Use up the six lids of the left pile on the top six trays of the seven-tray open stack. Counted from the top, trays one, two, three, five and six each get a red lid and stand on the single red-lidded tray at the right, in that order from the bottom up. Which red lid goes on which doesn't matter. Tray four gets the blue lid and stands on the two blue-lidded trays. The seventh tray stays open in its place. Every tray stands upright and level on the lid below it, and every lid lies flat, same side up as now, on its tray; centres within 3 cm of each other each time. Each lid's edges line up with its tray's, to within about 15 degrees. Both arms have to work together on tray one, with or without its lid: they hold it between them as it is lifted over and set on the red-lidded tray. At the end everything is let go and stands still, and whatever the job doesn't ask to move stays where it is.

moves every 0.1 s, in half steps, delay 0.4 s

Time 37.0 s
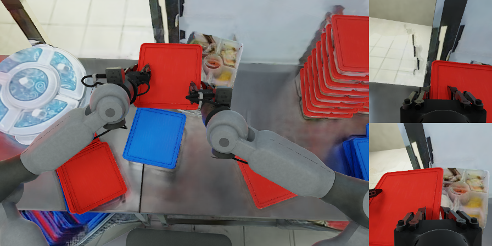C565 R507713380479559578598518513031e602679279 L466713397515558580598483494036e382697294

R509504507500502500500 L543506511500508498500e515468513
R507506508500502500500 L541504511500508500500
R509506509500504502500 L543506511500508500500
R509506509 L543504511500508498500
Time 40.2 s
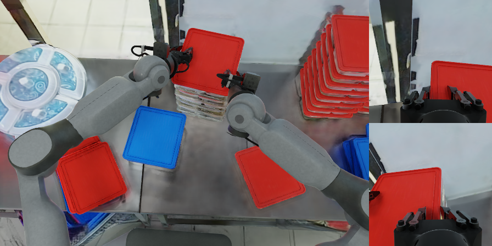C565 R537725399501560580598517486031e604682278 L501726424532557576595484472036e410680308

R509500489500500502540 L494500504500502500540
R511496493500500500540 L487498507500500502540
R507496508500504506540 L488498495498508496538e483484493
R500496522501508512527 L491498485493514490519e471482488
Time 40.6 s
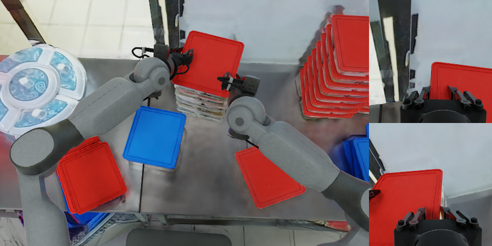C565 R537728398500560580598518487031e605684277 L502728424534557575594483471036e410680308

R494500531499508514515 L487502483491514491508
R492502521499504508507 L497502486496510494500
R494502521501506508500 L497500486496512494500
R492502525499508512500 L498502478493516490500
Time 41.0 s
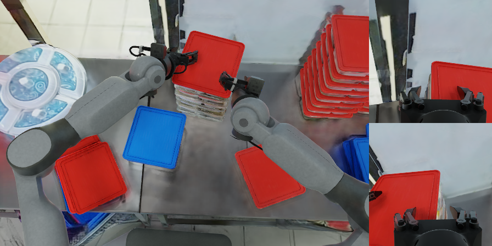C565 R540728398500560580597521485076e606684276 L501728423539557572592480467079e408679308

R492504529499508514500 L488502481491514491500e479484490
R494500521501506508500 L491502489496510494500e489480493
R493504519499506508500 L493500489496510494500
R492502525499506512500 L495502482493514490500
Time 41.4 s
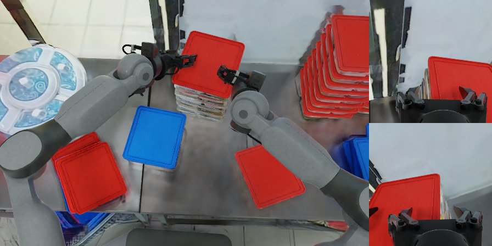C565 R539728403500560580594527480087e604685278 L501728419549558565587473459084e404678306

R494502525501506512500 L489502487493512492500
R494502525499508510500 L489506487493512492500e496486496
R492504527499508512500 L493504483491516491500e500482496
R492500525501506512500 L487504487493512492500
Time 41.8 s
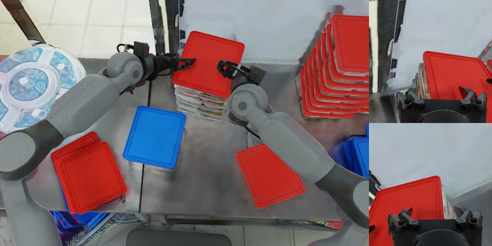C565 R539728408499560580591534475087e601686281 L500728415559557557580465452084e401676304

R494504525499506512500 L489502489493512492500
R494502527499508512500 L494504480493514490500
R492500525499508510500 L491506489493512492500e508486501
R491512513500504506500 L492516495496506498500e512482501
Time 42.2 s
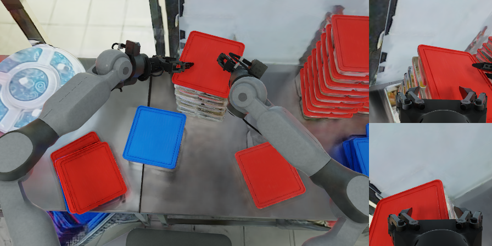C565 R539728413499560580586541470087e598687284 L499729411569555547572457446084e399675304

R492520505 L492522505
R488522501 L508518497
R484516501 L517516493
R478510502500498500485 L524510494500500500486e518484505
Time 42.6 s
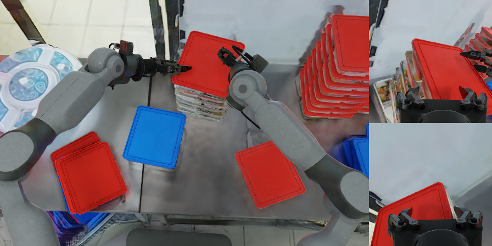C565 R538729418499561580581547465087e595688286 L498729407576553538564450442084e399674304

R478506502500498500485 L524506496500500500486e520480504
R478504502500500500480 L520504496500502502480
R474502500500500500488 L520502498500502500488
R468498498500496500486 L522502496500502500486
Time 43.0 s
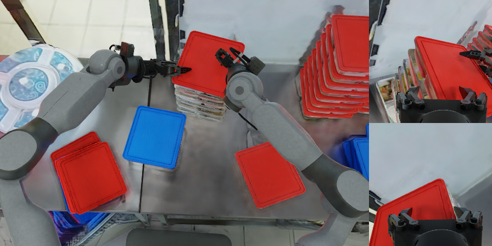C565 R536732418499560580581548465085e594690287 L499732408575553539565450442082e400674304

R462498497500494500488 L527502492500502500487e523484506
R461488495500494500486 L527494492500504500484e522478504
R459480493500494502486 L525484488500506502485
R465448487500492502490 L531452480500504500485
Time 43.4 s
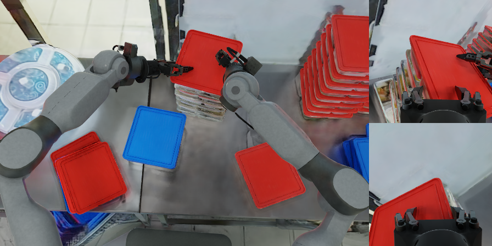C565 R536732419501560580580547463069e593690288 L501732408575553539565450443068e403671305

R474418480500492502490 L540420471
R491408465502492504487 L558408451502504496487
R502422450504490504488 L571422436502504496487
R502444446502490504488 L573442430502506496488e503448482
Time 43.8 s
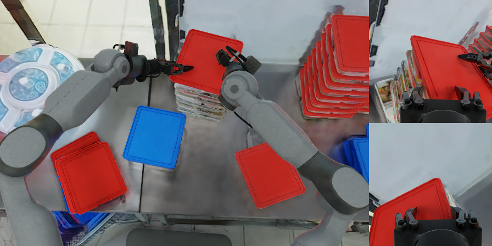C565 R536731418502561579580546462068e593689288 L501731409574555540567451444066e404668304

R496452452502492504490 L569446434502508494489e509450483
R480470471502492504490 L553464454500508496489
R469484486502492502490 L542480471500508498490
R461492493500492502490 L536488477500508498490
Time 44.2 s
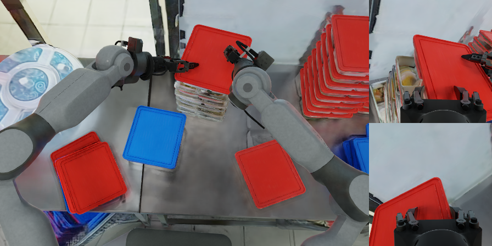C565 R542718412502561579581546463066e598684284 L506719402572555542568452445063e402660301

R461492495500492502490 L534488479500506496490
R460492497500490504490 L534488479500506496490
R460492497502492504490 L534488479502506496490
R460492497502492504490 L533488479502508496490
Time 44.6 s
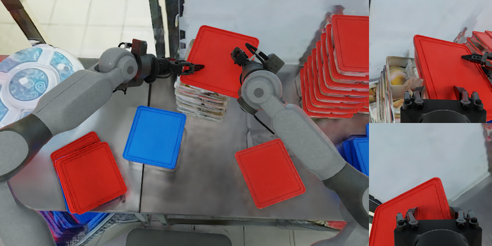C565 R545714407502561579581546463065e602683280 L509715398573555542568451445062e402655299

R458492495502490502490 L532488477500508498490
R458494495502490502490 L532488477500508496490
R458492495502492504490 L533486479500508496490
R460492495500492504490 L533486479500506496490
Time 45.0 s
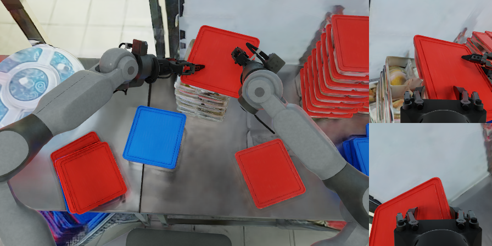C565 R546714407502561579580546462065e602683280 L510715398573554542568451445061e402655299

R460494495500492502490 L533486479500506496490
R460492497500492502490 L534486479500508496490
R458492497502492504490 L533486481502508496490
R458492497502492504490 L533486481502506496490
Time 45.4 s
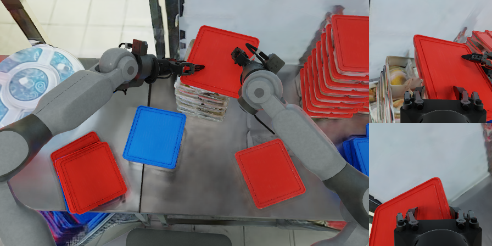C565 R546714407502561579581546463065e602683280 L509715398573555542568452445061e402655299

R460494495502492502490 L534486479500506496490
R460492495502490502490 L534486479500508496490
R458492495502490504490 L534486479500508496490
R460492497500492504490 L534486479500508496490
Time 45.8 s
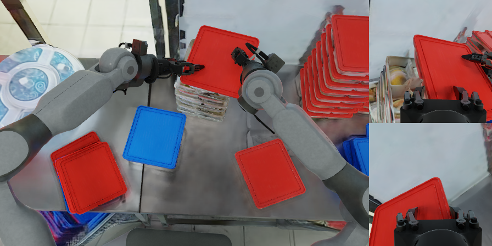C565 R546714407502561579580546462065e602683280 L509715398573555542568452445061e402655299

R460494495500492502490 L534486479500506496490
R460492497502492502490 L535486481502506496490
R460492497502492502490 L535484481502506496490
R458492495502492504490 L534486479500508496490
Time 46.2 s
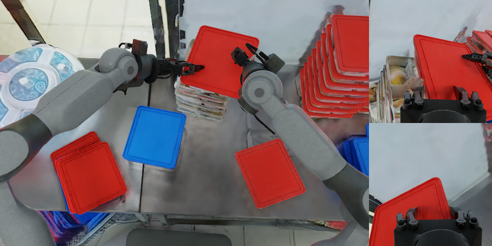C565 R546714407501561579581546463065e602683280 L509715398573555541568452445061e402655299

R458494495500492504490 L533486479500508496490
R458492495500490502490 L534486479500508496490
R460492495500490502490 L534486479502508496490
R460492497502492504490 L535484481502506496490
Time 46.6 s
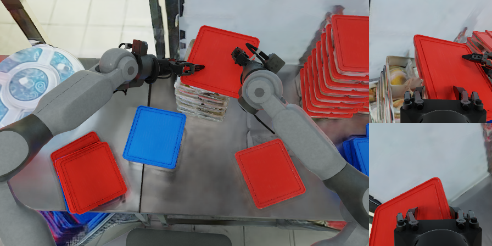C565 R546714407502561579581546463065e602683280 L509715398573555542568451445061e402655299

R458494497502492504490 L535484481500506496490
R458494495502492504490 L534486479500506496490
R458492495502492502490 L534484479500508496490
R460492495502492502490 L534484479502508496490
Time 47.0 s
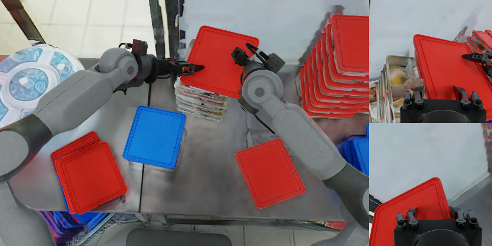C565 R546714407502561579581546463065e602683280 L509715398573555542568452445060e402655299

R460492495500492502490 L534484479502508496490
R460492495500492502490 L534484479500508496490
R458494497500490504490 L534484479500506496490
R458494497502490504490 L535484481502506496490
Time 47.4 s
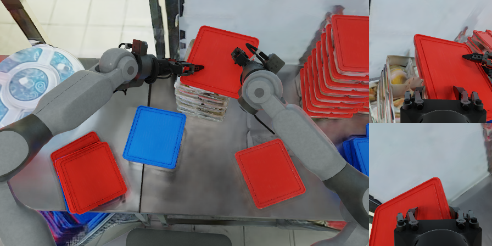C565 R546714407502561579580546463064e602683280 L509716398572555542568452445060e402655299

R460492497502492504490 L535484481502508496490
R458492495502492502490 L534484479502508496490
R458492495500492502490 L534484479500508496490
R465496487500492502490 L542488471500506496490
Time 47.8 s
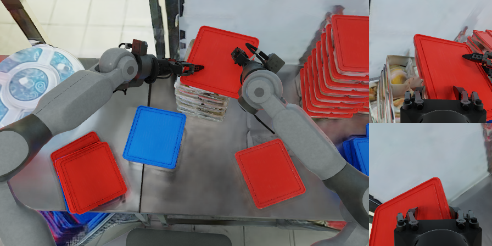C565 R546714407502561579581546463064e602683280 L509716398572555542568451445060e402655299

R472498478502490504490 L549490462500506496490
R478498472502490504490 L555490454502508496490
R476498472502490504490 L553488454502508496490
R472496476502490504490 L549486458500506494490
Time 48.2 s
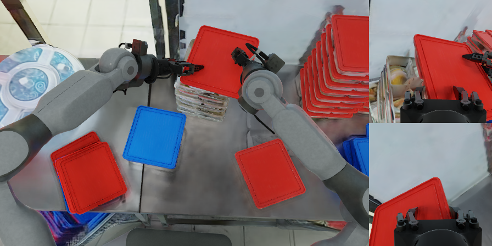C565 R546714407502561579581546463064e603683279 L509716398572555542568452445060e402655299

R472496476500490504490 L549486458500506494490
R472496474500490504490 L551486458502506494490e512482497
R474496472502490504490 L553486456502506496490e512482497
R474500472502490504490 L553488454500508498490
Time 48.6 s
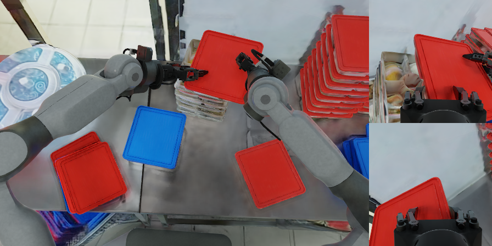C565 R549715403502561579581546463064e606684275 L513717394572555542569452445059e402654298

R470500476502490504490 L549488458500508496490
R472496476502490504490 L551486458502506496490
R474496474500490504490 L553486456502506496490
R474498472500490504490 L553486454502508496490
